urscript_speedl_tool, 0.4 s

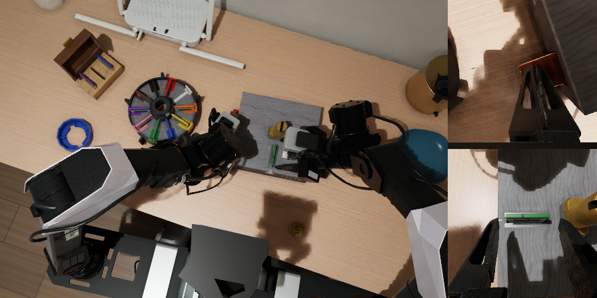R 126 826 177, -70 70 15, 21 0 98, 53. L -7 890 205, 29 86 43, 83 -1 -55, 3. Camera 929, 0 98 22, 100 0 0

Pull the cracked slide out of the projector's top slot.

speedl(in_tool([-0.003, 0.002, 0.011, 0.01, -0.01, 0.01]), a=5) # right
rq_move(109) # right
speedl(in_tool([0.004, -0.002, 0.000, 0.00, 0.00, 0.00]), a=5) # left
rq_move(249) # left
